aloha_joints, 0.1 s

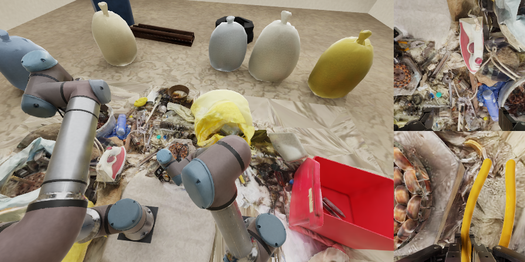R joints 136 -56 116 -158 -97 -61, 323 194 45, 19 3 -98, -94 -29 -19, 13. L joints 105 -108 101 -97 -94 19, 375 505 497, 25 -2 -97, 7 100 0, 88. Camera -117 4 1051, 62 4 -78, 9 -100 2
[1.831, -1.887, 1.766, -1.687, -1.647, 0.326, 1.00, 2.380, -0.969, 2.020, -2.765, -1.697, -1.056, 0.14]

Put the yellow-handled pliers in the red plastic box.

[1.831, -1.887, 1.766, -1.687, -1.647, 0.326, 1.00, 2.383, -1.032, 2.020, -2.703, -1.698, -1.054, 0.00]
